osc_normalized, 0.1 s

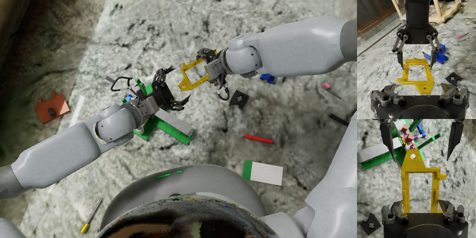R 499 -166 283, 31 22 -92, 88 31 37, 76. L 459 -89 314, 47 -69 -55, -88 -31 -37, 93. Camera 115 -5 1261, 24 -5 -97, -20 -98 0

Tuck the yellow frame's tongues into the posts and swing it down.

[0.000, 0.000, 0.000, 0.000, 0.000, 0.000, 0.27, 0.009, -0.012, -0.012, 0.000, 0.000, 0.000, -0.93]
